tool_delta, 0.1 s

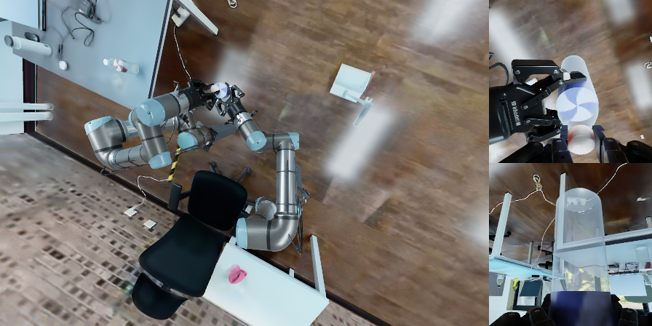R -336 882 74, -62 38 69, -74 0 -67, 63. L -336 788 69, 31 90 29, -68 0 74, 31. Camera 1954, -24 93 -27, 97 25 0

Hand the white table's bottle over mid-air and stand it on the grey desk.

R500500500500500500524 L500500500500500500469
